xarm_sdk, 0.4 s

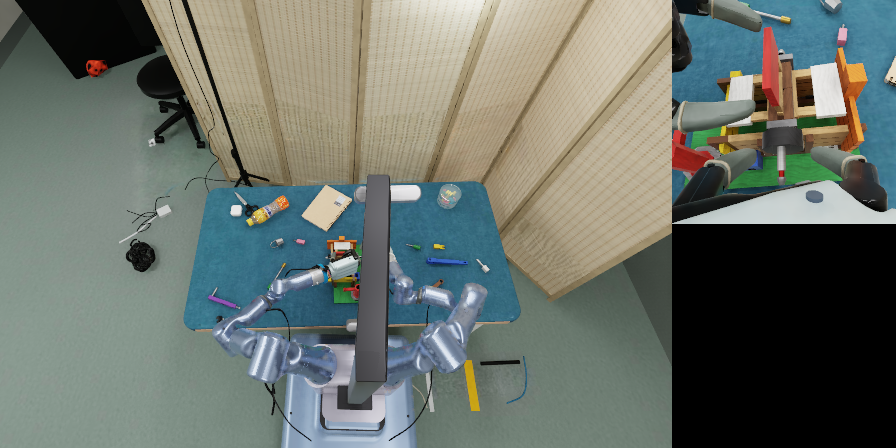R 431 -48 130, -4 68 -73, 99 -4 -9, 45, tips -6 64 135, -5 130 142, -12 86 85, -30 86 81, -49 91 78. L 409 17 175, 86 -4 -51, -5 -100 0, 71, tips -8 50 136, -8 140 145, 5 86 85, 23 87 81, 41 93 78. Camera -154 43 1403, 49 1 -87, -1 -100 -1
right.set_servo_cartesian([430.7, -48.0, 129.9, -172.7, -42.4, 82.7])
right.set_gripper_position(384)
right.move_thumb(-6.0, 63.7, 134.5)
right.move_index(-4.5, 130.3, 142.5)
right.move_middle(-12.2, 85.8, 85.3)
right.move_ring(-30.0, 85.6, 80.6)
right.move_little(-49.2, 90.8, 78.0)
left.set_servo_cartesian([408.9, 16.8, 175.5, -180.0, -59.4, -2.7])
left.set_gripper_position(605)
left.move_thumb(-8.2, 50.5, 136.0)
left.move_index(-7.7, 139.8, 144.6)
left.move_middle(4.6, 85.7, 85.3)
left.move_ring(22.6, 86.9, 81.1)
left.move_little(41.1, 93.4, 78.4)

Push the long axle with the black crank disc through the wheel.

right.set_servo_cartesian([432.9, -51.5, 130.1, -173.0, -42.1, 82.4])
right.set_gripper_position(433)
right.move_thumb(-6.0, 63.8, 134.5)
right.move_index(-4.5, 130.2, 142.5)
right.move_ring(-30.1, 85.5, 80.8)
right.move_little(-49.1, 90.8, 77.9)
left.set_servo_cartesian([412.7, 21.8, 175.5, -179.4, -59.7, -2.3])
left.set_gripper_position(649)
left.move_index(-7.6, 139.4, 144.6)
left.move_middle(4.7, 85.7, 85.5)
